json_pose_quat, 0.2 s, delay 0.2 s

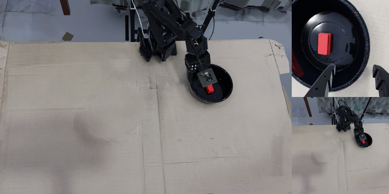R 128 114 77, 32 29 -90, 26 -94 -21, 33. Camera 515 -129 792, -41 10 -91, 6 99 8
{"arm": {"position": [0.128, 0.114, 0.077], "rotation": [0.130, -0.969, -0.110, -0.179], "gripper": 0.033}}

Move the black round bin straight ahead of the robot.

{"arm": {"position": [0.129, 0.106, 0.070], "rotation": [0.122, -0.971, -0.102, -0.176], "gripper": 0.034}}
